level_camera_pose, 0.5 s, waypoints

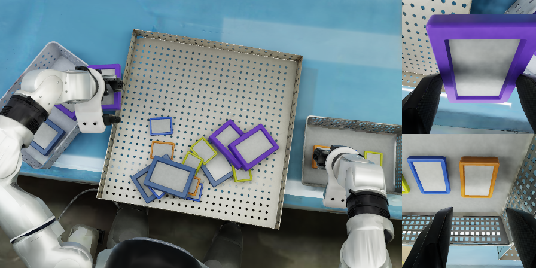R 277 901 131, 5 94 33, -99 1 11, 50. L -206 853 266, 6 95 31, -100 7 -1, 65. Camera 966, 0 98 19, 100 0 0
R569725283505594533401501511050 L448713317506595531400507499065

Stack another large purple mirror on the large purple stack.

R569725283505594532401501511051 L428717320482595525422502437051
